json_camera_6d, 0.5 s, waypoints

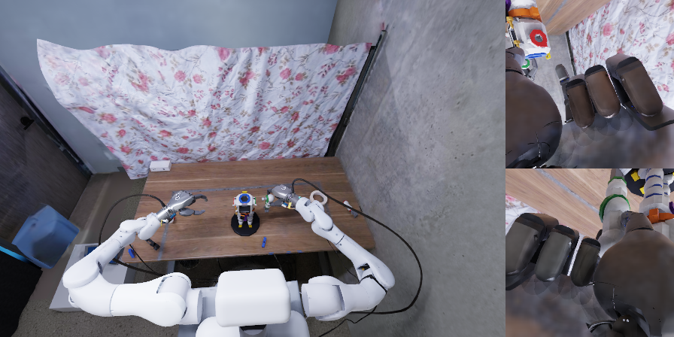R 98 173 1203, -32 48 82, 12 88 -47, 28, tips -45 -137 236, -46 -176 240, -20 -140 138, -1 -142 133, 16 -149 128. L -247 187 1114, 56 29 77, 18 -96 23, 42, tips -88 136 214, -88 192 219, -43 152 124, -25 150 119, -8 162 111. Camera 1284, 1 -65 -76
{"right": {"position": [0.098, 0.173, 1.203], "rotation": [0.939, 0.052, 0.339, 0.120, 0.876, -0.467], "gripper": 0.028, "thumb": [-0.045, -0.137, 0.236], "index": [-0.046, -0.176, 0.240], "middle": [-0.020, -0.140, 0.138], "ring": [-0.001, -0.142, 0.133], "little": [0.016, -0.149, 0.128]}, "left": {"position": [-0.247, 0.187, 1.114], "rotation": [-0.807, -0.007, 0.590, 0.178, -0.956, 0.232], "gripper": 0.042, "thumb": [-0.088, 0.136, 0.214], "index": [-0.088, 0.192, 0.219], "middle": [-0.043, 0.152, 0.124], "ring": [-0.025, 0.150, 0.119], "little": [-0.008, 0.162, 0.111]}}

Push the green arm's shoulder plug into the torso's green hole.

{"right": {"position": [0.095, 0.194, 1.222], "rotation": [0.958, 0.142, 0.250, 0.024, 0.827, -0.562], "gripper": 0.000, "thumb": [-0.045, -0.137, 0.236], "index": [-0.046, -0.176, 0.240], "middle": [-0.020, -0.140, 0.138], "ring": [-0.001, -0.142, 0.133], "little": [0.016, -0.149, 0.128]}, "left": {"position": [-0.248, 0.188, 1.114], "rotation": [-0.808, -0.005, 0.589, 0.176, -0.956, 0.234], "gripper": 0.045, "thumb": [-0.088, 0.136, 0.214], "index": [-0.088, 0.191, 0.219], "middle": [-0.043, 0.152, 0.124], "ring": [-0.025, 0.150, 0.119], "little": [-0.008, 0.162, 0.111]}}
